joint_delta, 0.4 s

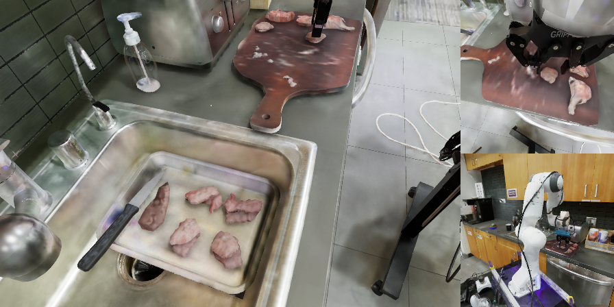R joints -5 10 18 -141 -7 153 -6, 477 126 54, 3 3 -100, 41 -91 -1, 57. Camera 252 797 422, 39 -49 -78, -83 -56 -7

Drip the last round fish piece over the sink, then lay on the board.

R539471551531518437575514
